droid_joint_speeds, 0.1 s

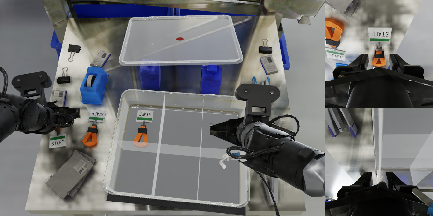R joints 39 90 -47 -44 35 78, 317 -153 67, 57 -4 -82, 8 100 0, 27. L joints -5 94 -49 10 30 -25, 343 294 26, 36 7 -93, -21 98 -1, 43. Camera 7 -14 705, 49 6 -87, 4 -100 -5

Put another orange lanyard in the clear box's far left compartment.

[-0.01, 0.00, -0.01, -0.03, -0.06, 0.06, 0.65, -0.01, 0.01, 0.00, 0.01, 0.00, -0.01, 0.43]
